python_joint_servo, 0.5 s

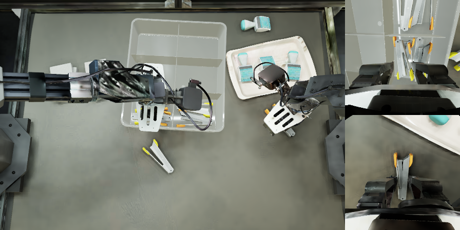R joints -25 -7 56 -3 41 30, 90 -270 13, 0 0 -100, 61 -79 0, 20. L joints 11 20 10 13 59 9, 129 64 50, 18 -1 -98, -98 4 -18, 33. Camera -120 -1 850, 26 2 -97, 1 -100 -1
right.servo_j([-0.436, -0.116, 0.977, -0.051, 0.711, 0.531])
right.gripper.move(0.020)
left.servo_j([0.191, 0.344, 0.181, 0.227, 1.023, 0.162])
left.gripper.move(0.033)

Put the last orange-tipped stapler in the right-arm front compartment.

right.servo_j([-0.401, -0.237, 0.777, -0.021, 1.027, 0.437])
right.gripper.move(0.000)
left.servo_j([0.385, 0.186, 0.226, 0.134, 1.188, -0.336])
left.gripper.move(0.065)
